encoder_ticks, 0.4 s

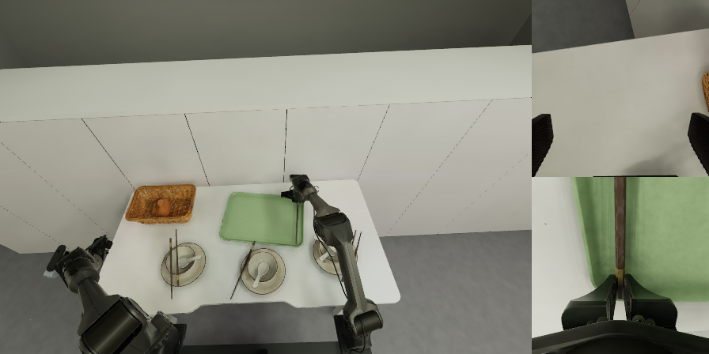R joints 15 144 -119 -10 55 27, 541 -198 24, 25 -6 -97, 17 99 -2, 7. L joints 51 70 -47 -3 41 -28, 201 535 210, 33 37 -87, 93 -25 25, 99. Camera -115 -40 987, 65 0 -76, -4 -100 -3
2217,3689,692,1937,2676,2360,7,2631,2848,1510,2016,2511,1728,99

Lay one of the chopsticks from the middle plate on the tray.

2217,3685,682,1949,2681,2351,0,2631,2848,1510,2016,2511,1728,99
